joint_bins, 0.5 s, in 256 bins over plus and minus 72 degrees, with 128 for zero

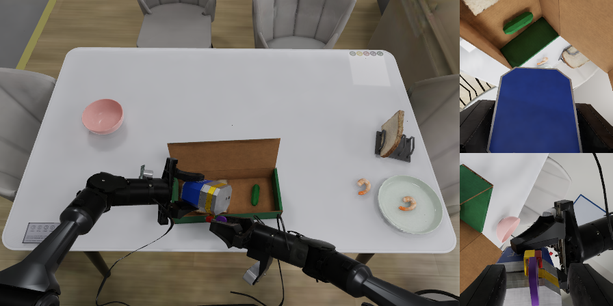R joints 44 72 -27 -43 -32 -92, 209 4 196, 41 87 -27, -40 44 80, 44. L joints -10 87 -51 -74 56 -24, 292 67 186, 22 -83 -51, 77 -18 62, 53. Camera -3 -5 896, 49 -1 -87, -1 -100 1

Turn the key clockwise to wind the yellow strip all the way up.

128 128 128 128 128 129 0 128 128 128 128 128 128 131
